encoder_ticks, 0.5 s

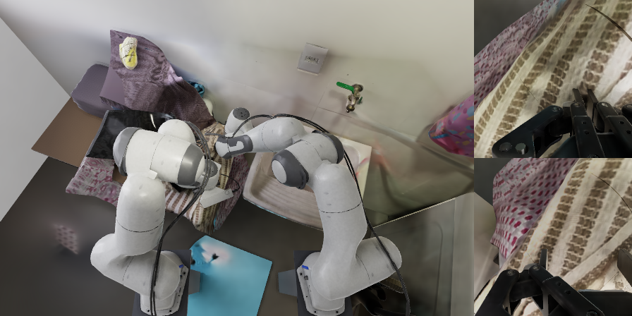R joints 22 57 11 -93 2 156 0, 575 83 55, 1 21 -98, -42 89 19, 77. L joints -23 37 10 -141 76 179 -118, 358 172 42, 6 12 -99, -42 91 9, 10. Camera -41 32 1299, 42 -1 -91, 0 -100 1
2295,2696,2173,985,2072,3827,2043,77,1781,2465,2158,440,2918,4080,708,10

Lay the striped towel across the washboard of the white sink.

2295,2707,2175,999,2074,3825,2041,76,1791,2469,2145,438,2897,4067,724,0
